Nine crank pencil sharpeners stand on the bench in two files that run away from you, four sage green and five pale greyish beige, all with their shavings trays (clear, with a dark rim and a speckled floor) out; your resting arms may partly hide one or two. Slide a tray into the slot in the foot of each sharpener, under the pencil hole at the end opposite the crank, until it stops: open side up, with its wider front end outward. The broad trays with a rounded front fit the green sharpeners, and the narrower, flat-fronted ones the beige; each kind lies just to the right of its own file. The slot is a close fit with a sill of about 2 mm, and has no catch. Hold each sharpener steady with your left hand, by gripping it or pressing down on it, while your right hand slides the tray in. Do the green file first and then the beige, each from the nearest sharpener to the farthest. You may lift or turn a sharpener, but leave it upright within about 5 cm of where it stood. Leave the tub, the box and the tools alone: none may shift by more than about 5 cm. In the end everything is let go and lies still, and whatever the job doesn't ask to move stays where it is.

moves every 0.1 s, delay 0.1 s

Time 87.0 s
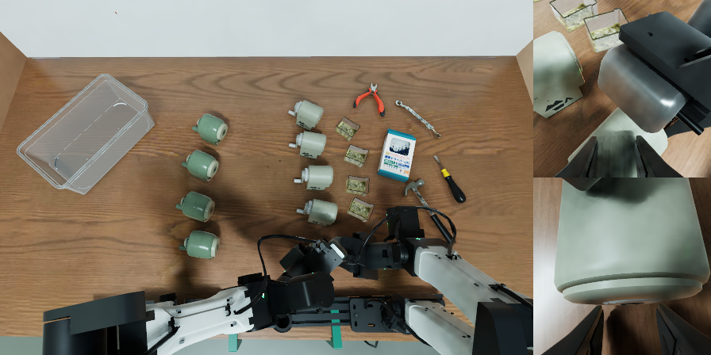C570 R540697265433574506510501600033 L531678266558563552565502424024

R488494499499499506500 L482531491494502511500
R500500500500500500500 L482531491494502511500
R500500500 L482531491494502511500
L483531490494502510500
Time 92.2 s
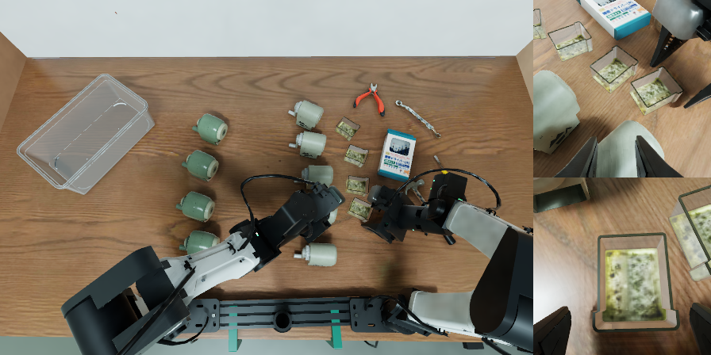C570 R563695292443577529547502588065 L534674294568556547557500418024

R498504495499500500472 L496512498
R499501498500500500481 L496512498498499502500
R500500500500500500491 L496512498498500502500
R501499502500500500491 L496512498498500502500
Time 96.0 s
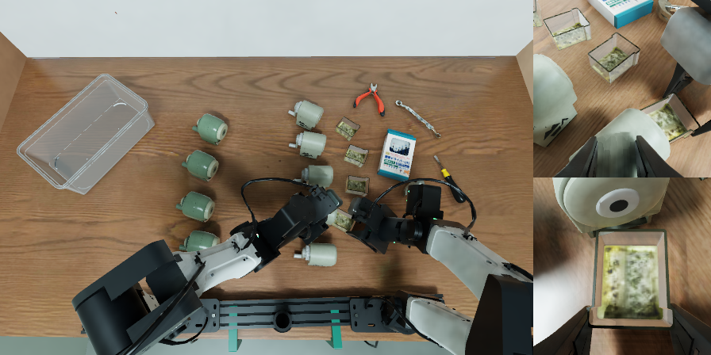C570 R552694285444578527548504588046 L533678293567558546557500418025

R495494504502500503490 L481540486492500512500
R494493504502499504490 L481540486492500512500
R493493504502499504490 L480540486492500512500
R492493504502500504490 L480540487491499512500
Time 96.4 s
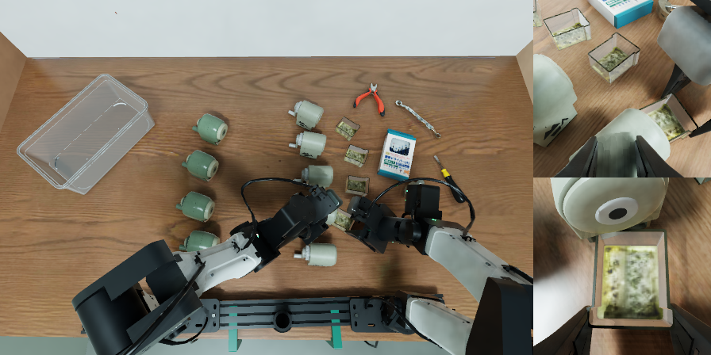C570 R551694285444578527548504588046 L533678293567558546557500418025

R490493504502499504490 L480540487491499512500
R489494504502499504490 L480540487492500512500
R489493504501496504490 L480539487492500512500
R491493504500494504490 L480540486492500512500
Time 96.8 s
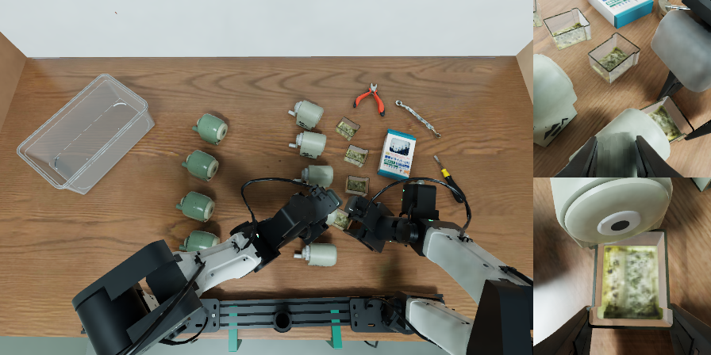C570 R550694286444578528547503588046 L533678293567558546557500418025

R492494502500493504490 L480540486491500512500
R493495502500493503490 L480540487491500512500
R494496502501494502490 L480540487492500512500
R495496503502494502490 L481540486492500512500
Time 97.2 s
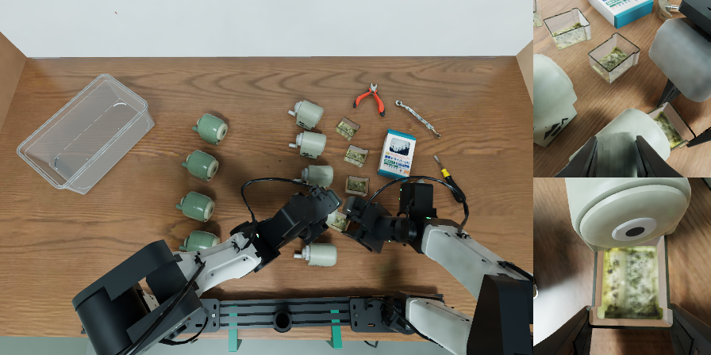C570 R548694285442578524545505589046 L533678293567558546557500418025

R495496504502493502490 L481540486492500512500
R494496504502491502490 L480540487492500512500
R494496506503489502490 L480540487491499512500
R493496507504488501490 L480540487491500512500
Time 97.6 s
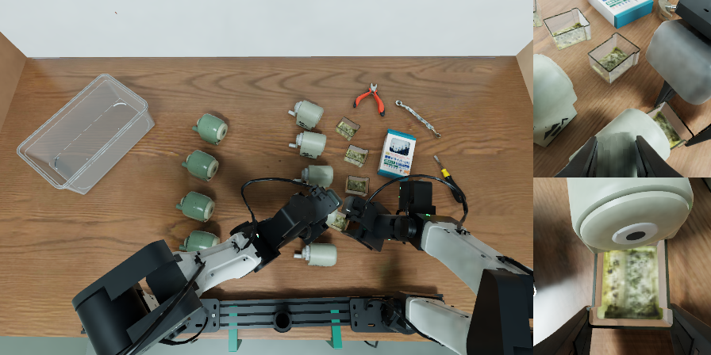C570 R548694286442578523541504591046 L533678293567558546557500418025

R494496508504486502490 L481540487492500512500
R495496509504484501490 L481540486492500512500
R495497509504486502490 L481540486492500512500
R496497510504489502490 L480540487492499512500
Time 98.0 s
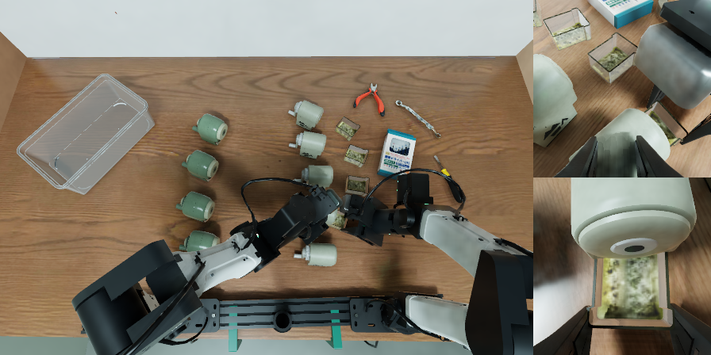C570 R547694287440578517530503595046 L533678293567558546557500418025

R496496511502491502490 L480540487491499512500
R496496510501493502490 L480540487491499512500
R495496512502495502490 L480539487491500512500
R495496513503497501490 L480540487492500512500
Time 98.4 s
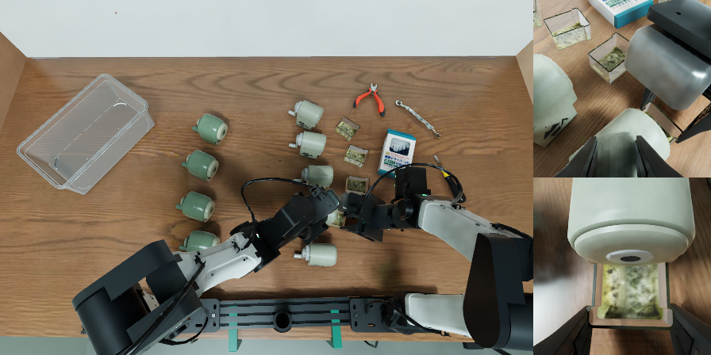C570 R546694289438577512523503597046 L533678293567558546557500418025

R494496514502499501490 L481539487492500512500
R494497513502499501514 L481540486492500512500
R494497512502498501510 L480540487492500512500
R498498509502499502506 L480540487491500512500
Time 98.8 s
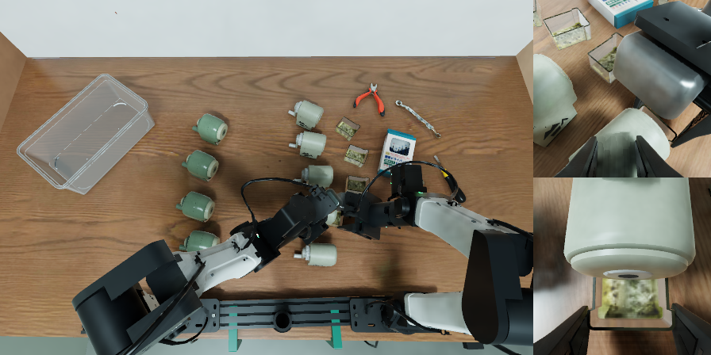C570 R545694290437577512521502598057 L533678293567558546557500418025

R501499505 L480540487491500512500
R503500502501501503500 L481539486492500512500
R504501499501501504500 L481540486492500512500
R505502496500501505500 L480540487492500512500
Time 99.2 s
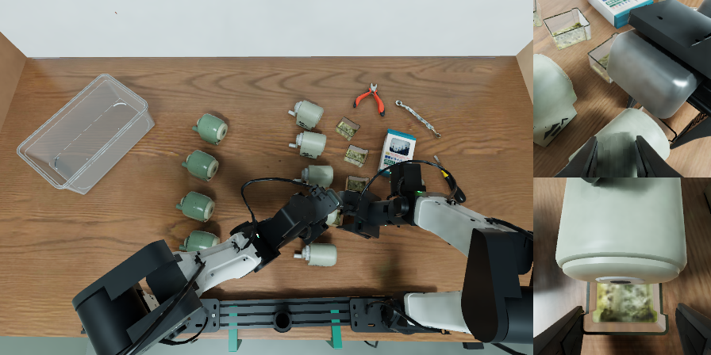C570 R545694290437577513521501598056 L533678293567558546557500418025

R504503493500500505500 L480540487492499512500
R504503493500500505500 L480540487492500512500
R503503493500500505500 L480540487492500512500
R505502495501500506500 L480540486491500512500
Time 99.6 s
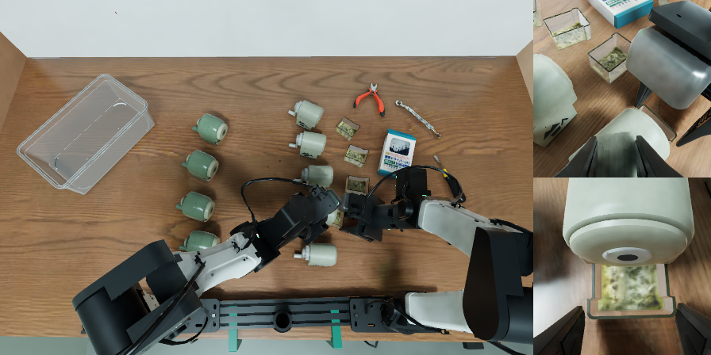C570 R547695289436575514523502597056 L533678293567558546557500418025

R506502496502501506500 L481540486491500512500
R507501497502501507500 L481540486492500512500
R506501496502501507500 L480539487492500512500
R504500497502500506500 L480540487492499512500
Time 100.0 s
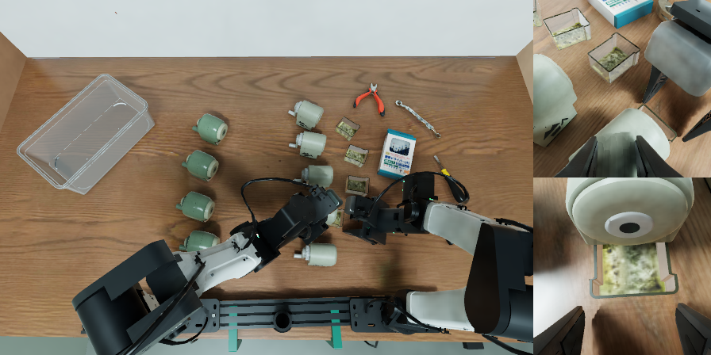C570 R550696288433572517526501596056 L533678293567558546557500418025

R501500497500501504476 L480540487492500512500
R500500499498502503476 L480540487492500512500
R497499500498502503489 L480540487491500512500
R495499501499502502500 L481540486492500512500
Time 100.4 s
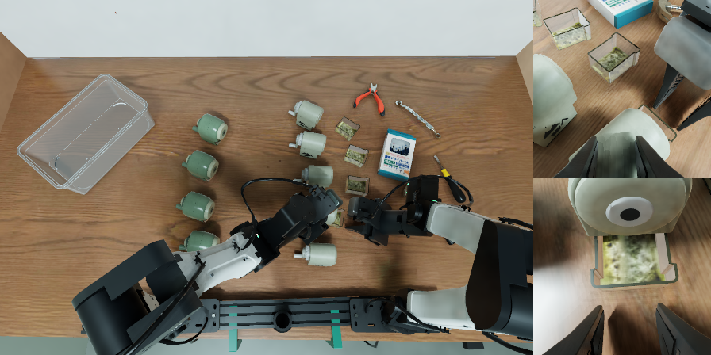C570 R550696287432571518527501596033 L533678293567558546557500418025

R492498502 L481540486492500512500
R490497502 L480540487492500512500
R490496503 L480540487492499512500
R491496503500501501500 L480540487492500512500
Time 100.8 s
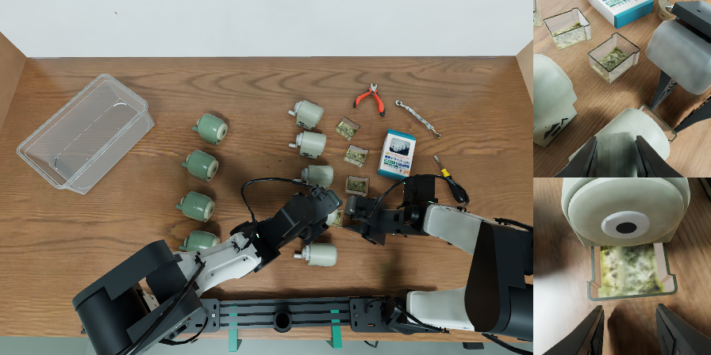C570 R548696288432571519528501596033 L533678293567558546557500418025

R494497502 L480540487491500512500
R494498501 L480540487491500512500
R493499502 L481539486492500512500
R491499501 L481539486492500512500
